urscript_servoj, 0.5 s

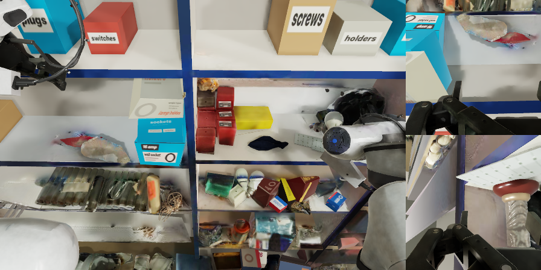R joints 83 -43 -108 -152 -137 107 136, 457 -564 432, 42 -73 -54, 87 49 1, 71. L joints 2 -63 8 -161 6 127 5, 349 365 736, 47 2 -88, 0 100 2, 88. Camera -110 -2 1035, 72 2 -69, 2 -100 0
servoj([1.4493, -0.7553, -1.8846, -2.6503, -2.3851, 1.8663, 2.3770]) # right
rq_move(50) # right
servoj([0.0430, -1.0912, 0.1402, -2.8064, 0.1026, 2.2107, 0.0834]) # left
rq_move(0) # left

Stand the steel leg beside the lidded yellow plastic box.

servoj([1.4909, -0.7862, -1.9086, -2.4965, -2.3798, 2.0040, 2.2353]) # right
